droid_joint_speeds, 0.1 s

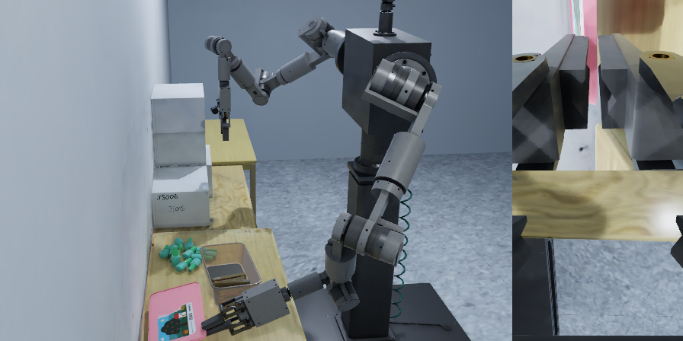R joints 131 -52 -83 -100 51 139 27, 399 -474 290, 1 -1 -100, 3 -100 1, 74. L joints 64 53 15 -82 43 82 -57, 494 457 68, 93 4 -37, -37 -1 -93, 5. Camera 512 1774 972, -10 -93 -34, -99 10 0

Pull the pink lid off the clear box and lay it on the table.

[0.00, 0.00, 0.00, 0.00, 0.00, 0.00, 0.00, 0.00, -0.01, 0.05, 0.02, 0.12, -0.09, -0.14, -0.01, 1.00]
